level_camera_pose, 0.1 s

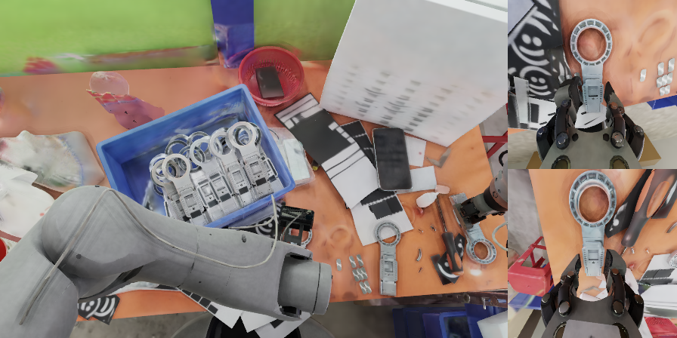R 493 824 150, 4 99 -14, -96 0 -27, 43. L 95 836 48, 11 98 19, 98 -8 -18, 41. Camera 851, 0 95 30, 100 0 0
R623706287504599486404500473043 L524709262511598519598492482041

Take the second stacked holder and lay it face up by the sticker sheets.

R623706287504599486404500473020 L523707262511598519598493482054
